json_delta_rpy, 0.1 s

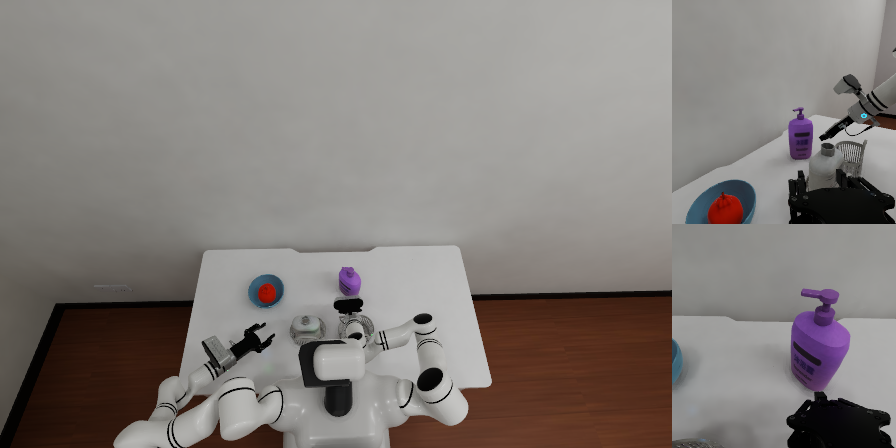R 387 -64 123, 69 2 -72, 4 -100 1, 0. L 258 232 232, 62 -72 -31, -76 -64 -2, 47. Camera -105 20 1464, 54 -3 -84, -5 -100 1

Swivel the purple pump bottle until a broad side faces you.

{"right": {"position": {"x": 11.0, "y": -0.6, "z": -13.0}}, "left": {"grip": 0.78}}
